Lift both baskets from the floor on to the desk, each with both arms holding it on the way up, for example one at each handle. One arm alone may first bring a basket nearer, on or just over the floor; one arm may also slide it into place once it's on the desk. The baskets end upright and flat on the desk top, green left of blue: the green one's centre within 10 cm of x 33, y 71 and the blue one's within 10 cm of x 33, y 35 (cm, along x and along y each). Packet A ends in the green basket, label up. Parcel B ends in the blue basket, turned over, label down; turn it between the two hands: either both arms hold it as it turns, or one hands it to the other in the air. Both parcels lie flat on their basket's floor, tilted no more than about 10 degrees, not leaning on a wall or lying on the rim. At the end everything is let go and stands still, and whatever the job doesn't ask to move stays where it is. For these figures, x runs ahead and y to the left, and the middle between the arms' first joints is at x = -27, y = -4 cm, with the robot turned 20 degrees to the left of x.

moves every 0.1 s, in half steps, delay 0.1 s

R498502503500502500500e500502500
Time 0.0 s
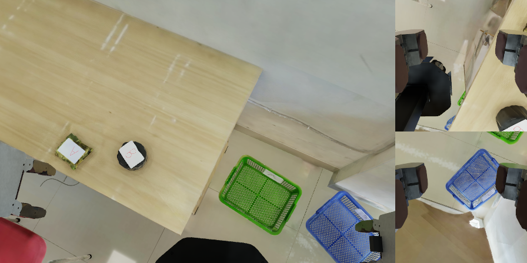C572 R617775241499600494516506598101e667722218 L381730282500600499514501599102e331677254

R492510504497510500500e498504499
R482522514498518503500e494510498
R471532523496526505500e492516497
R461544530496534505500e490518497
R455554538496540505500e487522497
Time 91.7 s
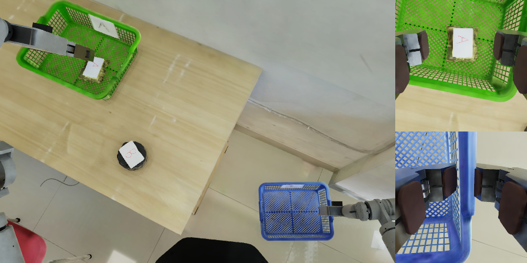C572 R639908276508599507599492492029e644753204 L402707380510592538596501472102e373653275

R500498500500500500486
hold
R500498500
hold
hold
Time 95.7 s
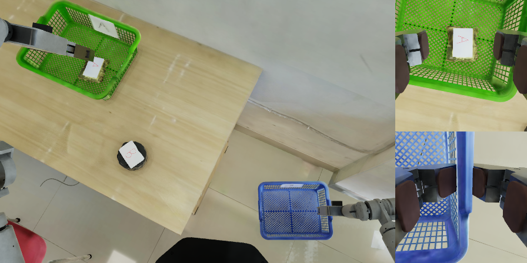C572 R637908278507599508599493493016e641754205 L402707380510592538596501472102e373653275

R309510573517486524500e458514518
R213504602524480534500e432522528
R257492578520484529500e441516522
R392494530508492512500e475506509
R483500502
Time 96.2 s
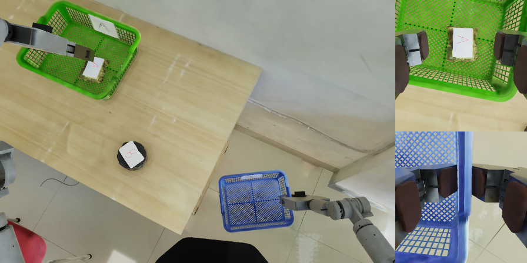C572 R590908293486597521599513504016e634756208 L402707380510592538596501472101e373653275

hold
hold
hold
hold
hold
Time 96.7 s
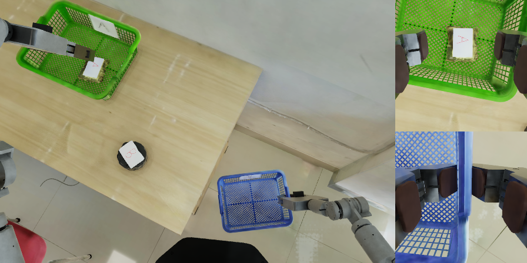C572 R591908293486597521599513504016e633756208 L402707380510592538596501472101e373653275

hold
L506500499e507496501
L518498496498498499500e512496502
L536496493497498498500e518494504
L556492488498498496500e520494503
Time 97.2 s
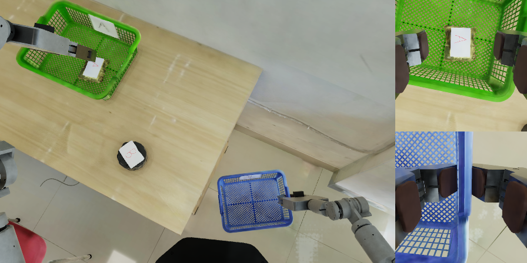C572 R591908293486597521599513504016e633756208 L405708380511592537596500473102e375653275

L569490483498496496500e520494503
L584490477497494495500e528492504
L599490471495494493500e533490503
L609490462495494493500e536490503
L617492452495492493500e536490503
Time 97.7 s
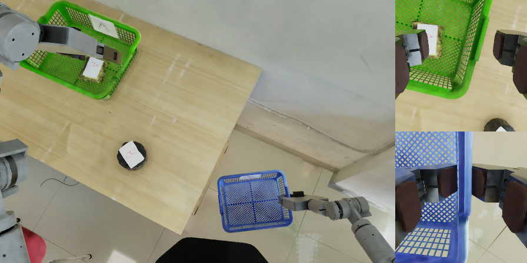C572 R591908293486597521599513504016e633756208 L428705373513593534598493481102e383650276

L622494443494492495500e542490502
L625496436494490495500e550488501
L627500427491490495500e551488500
L623504416490490497500e555486498
L619506408491488498500e554488497
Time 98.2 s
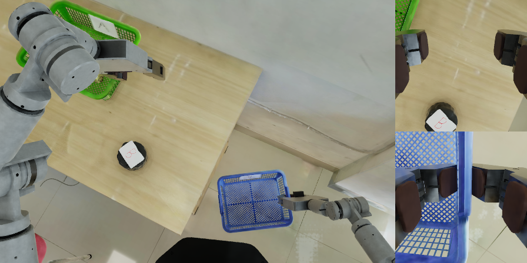C572 R591908293486597521599513504016e633756208 L460705355515595529599487493100e395647276

L615512400493488499500e552490495
L609516392492488501500e555488492
L598520389490488503500e559488490
L588524386492488504500e558490488
L578528383492486504500e556492488
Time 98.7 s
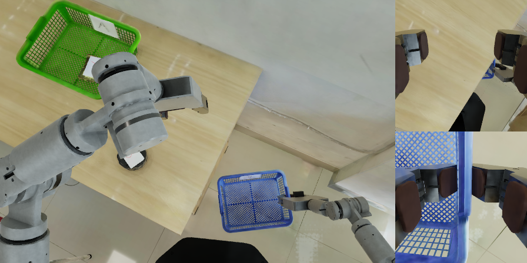C572 R591908293486597521599513504016e633756208 L488710326511597522599487508101e410644274

L566530384492486507500e557494486
L554532387494486508500e556494483
L543534388497486508500e552494483
L533534394498486509500e549496483
L524534399498486509500e551496481
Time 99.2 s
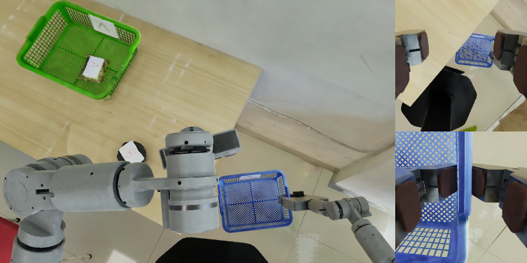C572 R591908293486597521599513504016e633756208 L501718297501598518597494524102e423643270

L516532406498486509500e546498480
L509530415500488510500e543498481
L504528424501490508500e541498481
L501526434501490508500e534500483
L498522445502490507500e531500484
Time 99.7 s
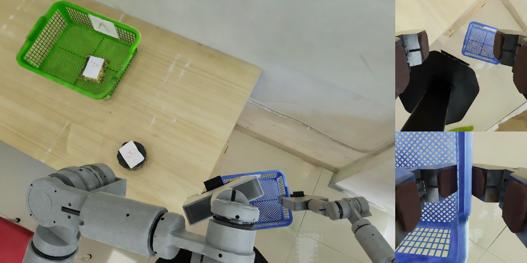C572 R591908293486597521599513504016e633756208 L503726274491598517593502537102e434642266

L496518453503492505500e524500489
L494516462502496504500e519500489
L496512473502496504500e513500493
L497506488e511500493
L499502494e504500498
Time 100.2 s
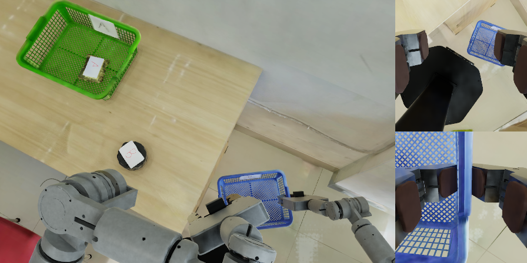C572 R591908293486597521599513504016e633756208 L502729267487597519591504541100e438642264

hold
hold
hold
hold
hold
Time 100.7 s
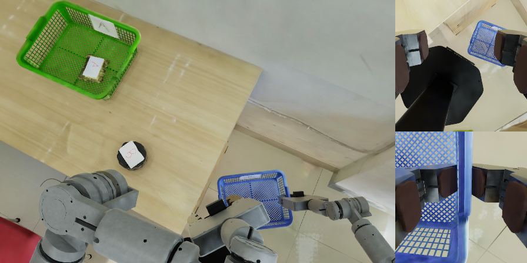C572 R591908293486597521599513504016e633756208 L502729267487597519591504541101e439642263

hold
hold
L503502502e502504501
L512510507498502499500e502514507
L523522513497502495500e500530516
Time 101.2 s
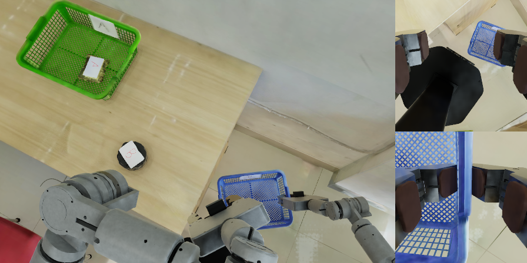C572 R591908293486597521599513504016e633756208 L503730267487597519591504541102e439645264

L532532520497502490500e498546522
L543542524497502488500e500560526
L551554525496504486500e502574527
L557564528494504485500e503586525
L562570528495502483500e503600522
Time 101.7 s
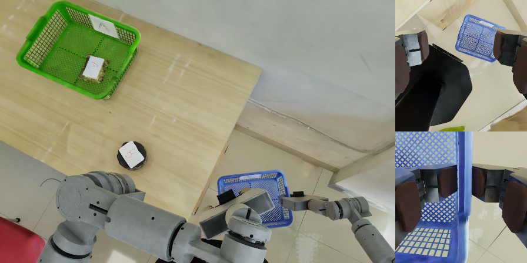C572 R591908293486597521599513504016e633756208 L517744276501599517592493538102e439664270

L564576528495500481500e501612518
L569584526493500479500e498622512
L568590523493500479500e499630502
L564594523495498481500e499634492
L559596519495496481500e497638478
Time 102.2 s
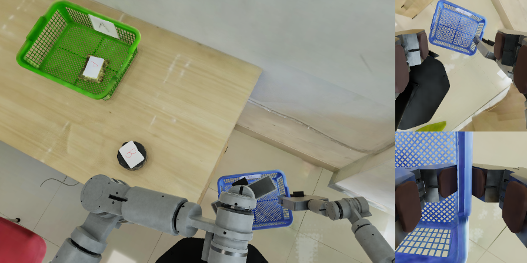C572 R591908293486597521599513504016e633756208 L535765285519597514589477540101e439696270

L554598515496494479500e495642465
L547602512498492480500e492640453
L537604509496490482500e492636440
L525604504497488485500e492628427
L513604500497488488500e492618417
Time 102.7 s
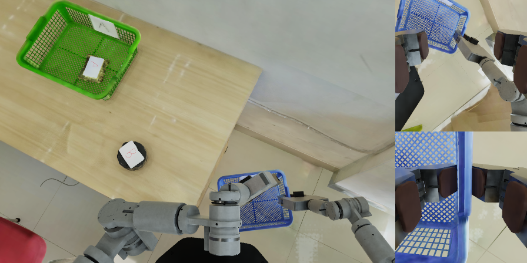C572 R591908293486597521599513504016e633756208 L545788289533593515581464546102e437726258

L502602494499488492500e491608409
L492600488501486493500e490598403
L482596484499486494500e485588399
L473592479500488497500e488574399
L467586477500488500500e488562399
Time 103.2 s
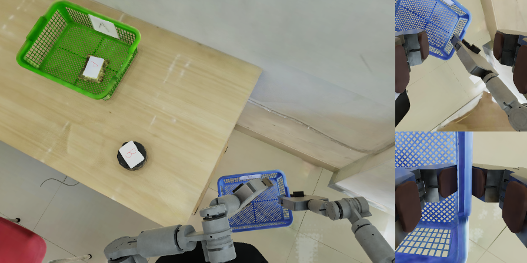C572 R591908293486597521599513504016e633756208 L542812288537591521572458555102e434751234

L466578473502490501500e490550403
L464570471500490503500e490540410
L464560471500492503500e491530421
L466548475500494503500e491522431
L470540476500496503500e492516445
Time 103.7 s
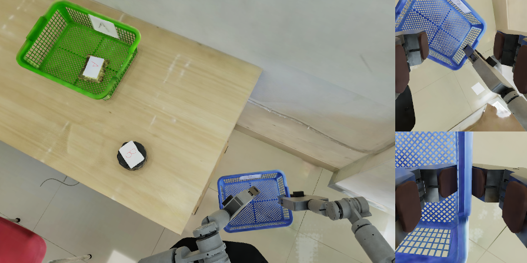C572 R591908293486597521599513504016e633756208 L533829283533591526568458560101e432761214

L478528483500496503500e495510461
L489514488e499504479
L497506495e499502492
hold
hold
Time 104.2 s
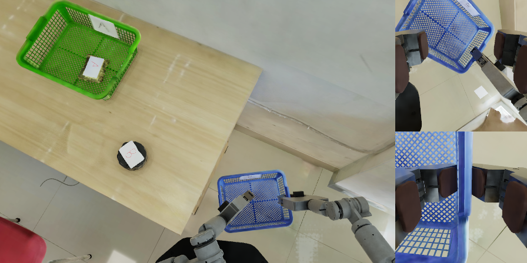C572 R591908293486597521599513504016e633756208 L530832280532591527568459561101e431763207

hold
hold
hold
hold
hold
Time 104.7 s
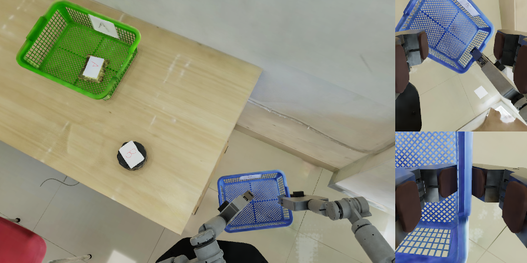C572 R591908293486597521599513504016e633756208 L530832280532591527568459561102e431763207

hold
hold
hold
hold
hold
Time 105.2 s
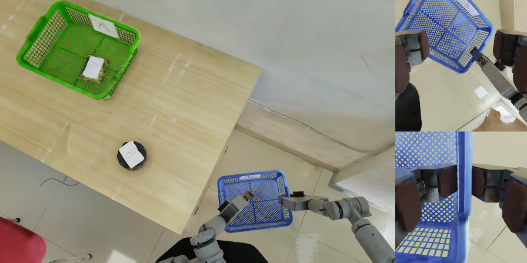C572 R591908293486597521599513504016e633756208 L530832280532591527568459561102e431763207

hold
hold
L506510499502504501500e498500506
L518542496508518506500e489500517
L526586493513532513500e480500532
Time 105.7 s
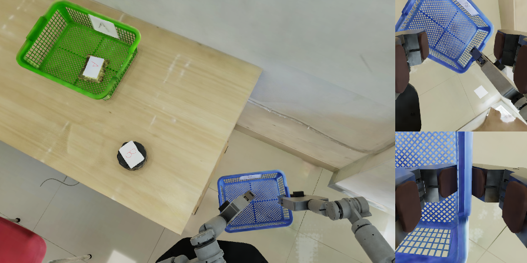C572 R591908293486597521599513504016e633756208 L534839279532591527574458553101e428763210

L515626494514540518500e474500546
L489656501514544521500e469498552
L453674514514544524500e464496555
L417674531513538526500e465494554
L397652546511530524500e470492548
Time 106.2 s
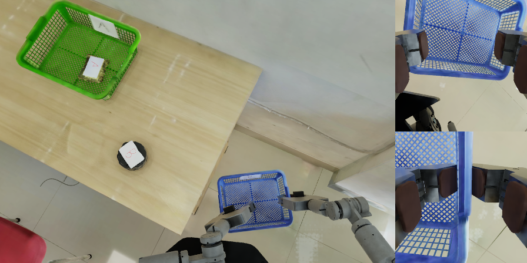C572 R591908293486597521599513504016e633756208 L528876280526593527593469519100e422763219

L405614549509522520500e477492535
L436566536506512512500e485496522
L472524516e491498508
L495504503
hold
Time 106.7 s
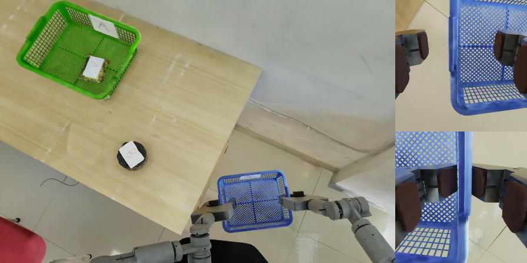C572 R591908293486597521599513504016e633756208 L513893287519594528597478508101e418762225

hold
hold
hold
hold
hold
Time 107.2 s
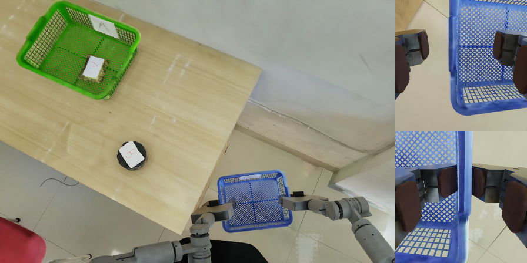C572 R591908293486597521599513504016e633756208 L513893287519594528597478508102e418762225

hold
hold
hold
hold
L501512498e504500495
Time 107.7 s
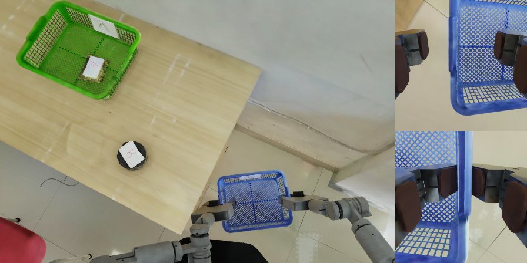C572 R591908293486597521599513504016e633756208 L513893287519594528597478508100e420761225

L506542492e519500489
L507568491500500497500e535496482
L506574492e541496477
L500562497501500498500e542494480
L500536500e524496486
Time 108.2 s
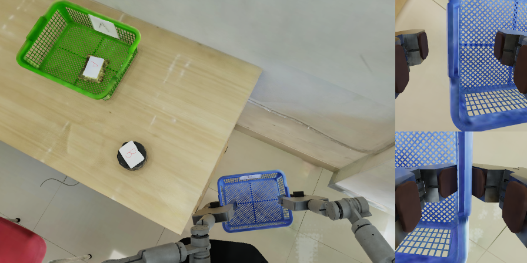C572 R591908293486597521599513504016e633756208 L516907287522593529597475507101e426760222

L497514500e508500493
hold
hold
hold
hold
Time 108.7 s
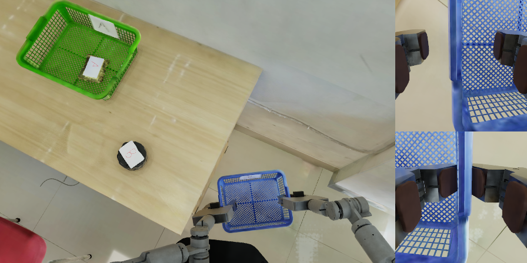C572 R591908293486597521599513504016e633756208 L515909287521593529597476507102e429760221

hold
hold
hold
hold
hold
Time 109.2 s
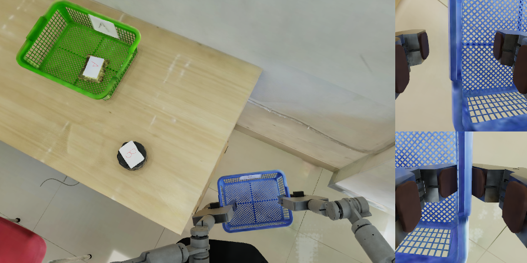C572 R591908293486597521599513504016e633756208 L515909287521593529597476507102e429760221

L500502500500500497474
L500502500500500497472
L497502500501500498474
L501500498501500498474
L498502499500500500483
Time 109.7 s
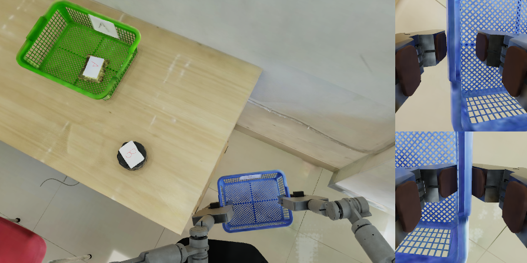C572 R591908293487597521599513504016e633756208 L515909287522593529596475507035e428760222

L502500501500500500487e492496517
L503498500501500498492e488498518
L499498504501502498482
hold
L498500499
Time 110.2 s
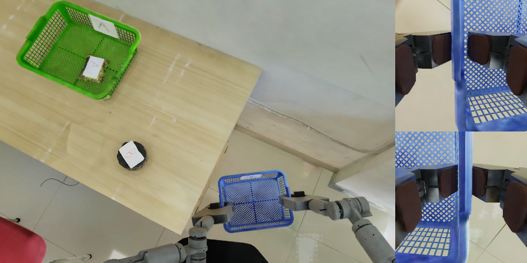C572 R592908293487597521599512504016e634756208 L516909286523593529596474507014e426760223

hold
L500498497
R506490502 L504488498
R509478505501500498500 L508478499e484496523
R509474505501500496500 L511474499500498500500e485496526
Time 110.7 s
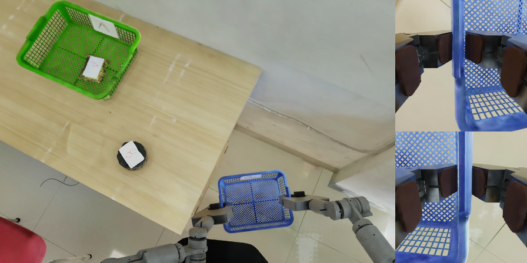C572 R592906293487597521599512504016e635755208 L516906286523593529596474507014e425760224

R508478503 L509478502
R508476503501498498500 L510478497
R510474503501498498500 L510476497500498497500
R510474503500498497500 L512474497
R509474505501498496500 L511474496
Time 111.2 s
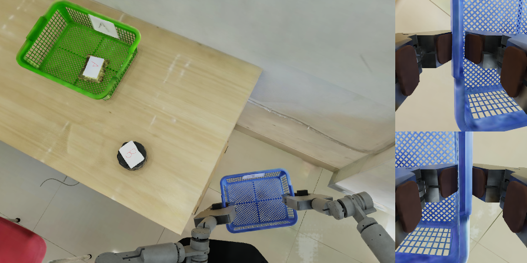C572 R595899294490597521599509505016e640753207 L519900285524593529596473508016e422760228

R508472506 L512474497
R509472505500498497500 L511474499500498497500
R512474504 L510474497e488494518
R506480505 L508482496e492492519
R506480502501500498500 L507482501
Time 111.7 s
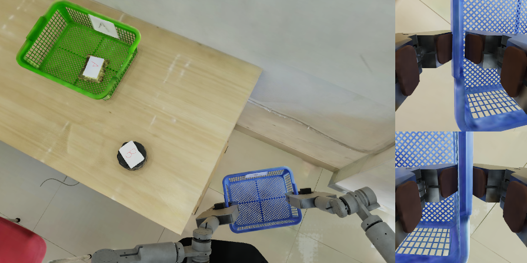C572 R598893295492597521600507506016e643751208 L522894285524592530596472509016e420759230

R510476503501500496500 L510478497498498499500
R509474505 L511474496
R508472506500498497500 L511474496
R509472505 L511474496501498498500
R511472506502498497500 L511474496
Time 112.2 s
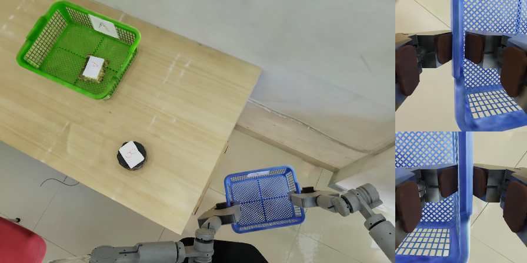C572 R600886296495597522600504507016e647749208 L524887285524592530595472511016e419758233

R512474504 L512474494
R506482502 L508482496500500497500e495492516
R502492501 L504494498e493494515
hold
hold
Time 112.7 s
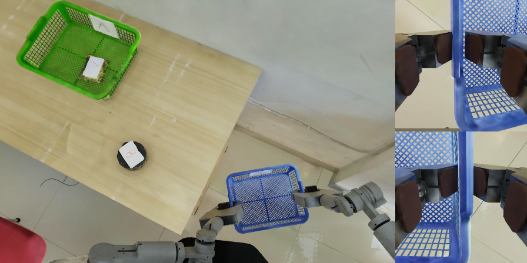C572 R602883296496597522600503508016e649747207 L526884285526592531595470511016e418757235

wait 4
R503488500500500497500 L500488497
R504476498 L504476495
R502472501 L507472495500500497500
R504472498500500497500 L504472495
R504472498 L504472495
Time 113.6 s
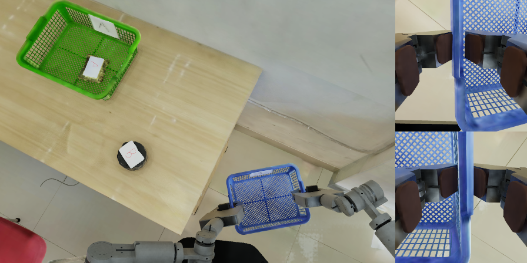C572 R602877295497598522600501508016e650746208 L526879283526592530594469511016e417757236

R503472500502498497500 L505472497
R504472498 L504472495500500497500
R501474498500500497500 L504474495
R502474497 L504474495
R501472498501500498500 L507472495501500498500
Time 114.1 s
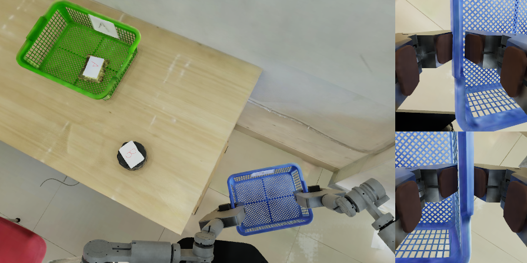C572 R603870295500597522600498508016e653744208 L527871282527591530594468512016e414757237

R503472500 L505472497
R503472500500500497500 L505472494500500497500e490494513
R504472498 L505472494e489494514
R503470500502500497500 L502472497
R504472498 L504472495501500498500
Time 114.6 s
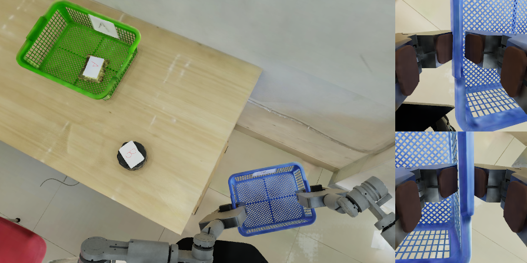C572 R604863294502597523600496508016e654742209 L528865281528591530594467512016e413756239

R501474498500498497500 L505474497
R503474500 L504474495
R502472501 L504472495500500497500
R503474500501500498500 L505470497
R503472500 L502472497
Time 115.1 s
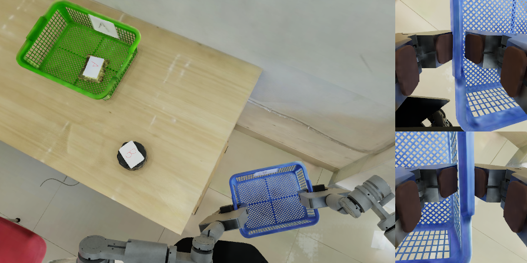C572 R605856293504597523599494509016e656741209 L529858280530590531593465512016e412756240

R501472498501500498500 L505472497
R503472500 L505472497
R503472500500500497500 L504470498
R503474500 L502474497501500498500
R500476503 L502474497
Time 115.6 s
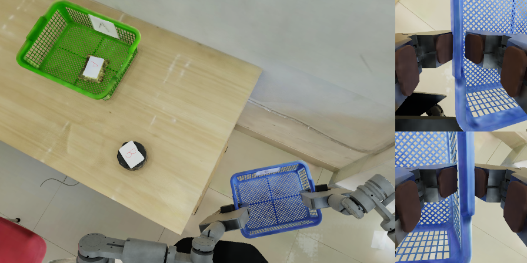C572 R605849293505597523599492508016e657739210 L530850279530590531593465512016e412755241

R500474503501498498500 L501472498
R502472501 L504470498500498500500
R502474501 L504472498
R503474502 L505472497e508486516
R500472503 L503470500e508486519
